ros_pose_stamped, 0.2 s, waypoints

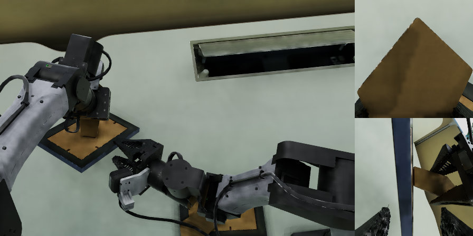R 237 143 123, 63 76 -16, 49 -23 84, 49. L 350 200 118, 29 1 -96, -14 -99 -5, 52. Camera -44 51 855, 43 -5 -90, -12 -99 0
right_pose: {position: {x: 0.2374, y: 0.1431, z: 0.1227}, orientation: {x: 0.442, y: 0.618, z: 0.648, w: 0.044}}
right_gripper: {position: 0.0487}
left_pose: {position: {x: 0.3497, y: 0.2000, z: 0.1183}, orientation: {x: -0.986, y: 0.075, z: -0.147, w: 0.016}}
left_gripper: {position: 0.0518}

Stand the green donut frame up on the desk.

right_pose: {position: {x: 0.2421, y: 0.1422, z: 0.1190}, orientation: {x: 0.441, y: 0.615, z: 0.651, w: 0.062}}
right_gripper: {position: 0.0491}
left_pose: {position: {x: 0.3542, y: 0.2019, z: 0.1363}, orientation: {x: -0.982, y: 0.085, z: -0.162, w: 0.033}}
left_gripper: {position: 0.0413}
